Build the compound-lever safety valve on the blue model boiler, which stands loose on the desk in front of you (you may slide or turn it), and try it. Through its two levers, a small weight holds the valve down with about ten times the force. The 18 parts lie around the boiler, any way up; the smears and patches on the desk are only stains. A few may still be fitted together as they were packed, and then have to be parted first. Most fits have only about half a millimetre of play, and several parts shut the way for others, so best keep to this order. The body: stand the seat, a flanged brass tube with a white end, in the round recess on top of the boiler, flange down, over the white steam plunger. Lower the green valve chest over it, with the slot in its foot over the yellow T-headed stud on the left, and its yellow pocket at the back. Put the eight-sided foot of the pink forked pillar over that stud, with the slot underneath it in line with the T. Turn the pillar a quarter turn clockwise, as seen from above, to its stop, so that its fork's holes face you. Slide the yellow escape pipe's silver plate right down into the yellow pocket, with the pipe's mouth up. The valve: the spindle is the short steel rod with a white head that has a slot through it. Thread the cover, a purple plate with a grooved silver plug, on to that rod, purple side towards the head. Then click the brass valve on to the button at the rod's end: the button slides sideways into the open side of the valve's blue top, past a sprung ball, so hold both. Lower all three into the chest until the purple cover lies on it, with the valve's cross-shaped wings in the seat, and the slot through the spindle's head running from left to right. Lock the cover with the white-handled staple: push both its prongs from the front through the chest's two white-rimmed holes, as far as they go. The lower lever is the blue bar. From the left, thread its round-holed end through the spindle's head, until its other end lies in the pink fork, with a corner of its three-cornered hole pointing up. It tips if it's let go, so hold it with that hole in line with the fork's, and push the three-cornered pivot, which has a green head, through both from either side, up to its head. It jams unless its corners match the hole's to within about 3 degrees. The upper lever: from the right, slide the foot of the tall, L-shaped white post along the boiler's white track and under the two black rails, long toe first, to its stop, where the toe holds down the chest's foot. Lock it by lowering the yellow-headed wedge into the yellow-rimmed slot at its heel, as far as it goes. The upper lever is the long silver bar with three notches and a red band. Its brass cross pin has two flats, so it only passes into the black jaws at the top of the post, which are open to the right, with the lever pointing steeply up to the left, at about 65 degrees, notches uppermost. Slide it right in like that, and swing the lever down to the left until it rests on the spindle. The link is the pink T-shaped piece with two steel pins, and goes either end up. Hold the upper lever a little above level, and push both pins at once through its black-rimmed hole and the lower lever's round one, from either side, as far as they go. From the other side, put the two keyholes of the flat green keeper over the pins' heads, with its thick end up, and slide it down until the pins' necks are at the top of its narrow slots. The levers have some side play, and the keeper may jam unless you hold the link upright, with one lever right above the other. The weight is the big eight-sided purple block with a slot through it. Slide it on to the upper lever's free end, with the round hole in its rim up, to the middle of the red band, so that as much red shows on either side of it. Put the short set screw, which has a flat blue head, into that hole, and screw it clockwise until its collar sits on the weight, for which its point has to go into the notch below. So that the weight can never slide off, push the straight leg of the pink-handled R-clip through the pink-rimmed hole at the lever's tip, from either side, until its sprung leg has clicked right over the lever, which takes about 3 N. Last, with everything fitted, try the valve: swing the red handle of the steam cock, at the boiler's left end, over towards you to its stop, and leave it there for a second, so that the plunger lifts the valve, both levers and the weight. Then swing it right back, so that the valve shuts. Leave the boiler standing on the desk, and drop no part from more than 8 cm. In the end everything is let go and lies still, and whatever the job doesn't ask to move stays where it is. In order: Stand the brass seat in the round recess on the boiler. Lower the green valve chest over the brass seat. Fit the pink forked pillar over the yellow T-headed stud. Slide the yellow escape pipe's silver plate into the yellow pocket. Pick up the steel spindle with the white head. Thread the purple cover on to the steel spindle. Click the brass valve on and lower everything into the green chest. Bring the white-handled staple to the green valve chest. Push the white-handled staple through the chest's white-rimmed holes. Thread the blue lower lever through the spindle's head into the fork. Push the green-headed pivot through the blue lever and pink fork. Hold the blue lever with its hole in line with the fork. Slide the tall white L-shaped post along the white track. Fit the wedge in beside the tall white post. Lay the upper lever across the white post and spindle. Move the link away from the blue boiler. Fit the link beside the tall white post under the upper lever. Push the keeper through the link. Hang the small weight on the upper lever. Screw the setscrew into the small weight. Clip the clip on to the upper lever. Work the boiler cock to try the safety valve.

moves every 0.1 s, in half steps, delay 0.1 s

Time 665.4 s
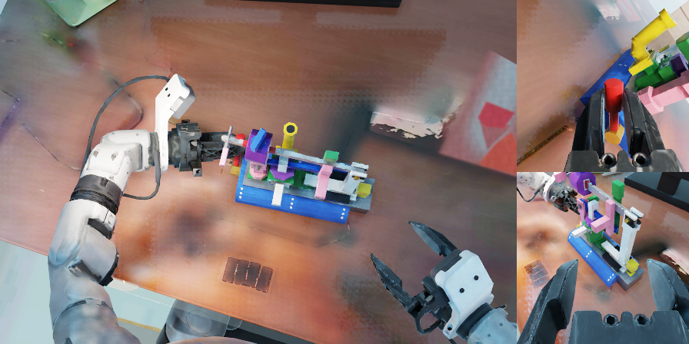C577 R541695273440533573577500563060e573649209 L497729313596525512527430434015e446696269

L499496504502500500490
L500496500
L498496500502500500522
L500496500502500500522
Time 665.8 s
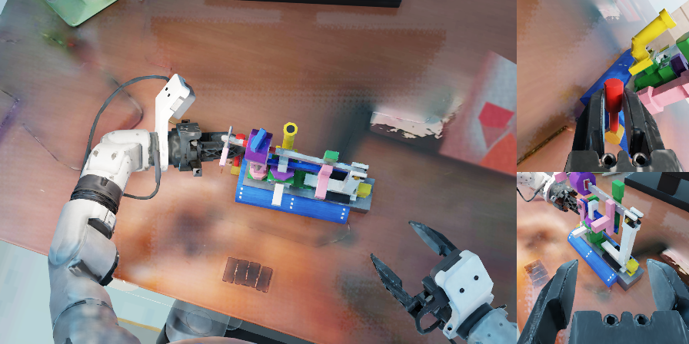C577 R541695273440533573577500563060e573649209 L497730313596525513527430434018e446696269

L500496500500500500516
L500496500
L500494500
L500496500
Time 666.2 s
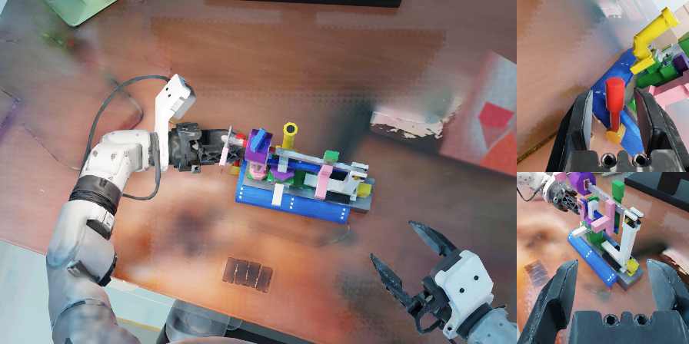C577 R541695273440533573577500563060e573649209 L497730313596526513528430434036e446696268

L500494502
L500494502
L500494502
L502494502
L502494502
L502494502
L502494502
L502494502
L502494500
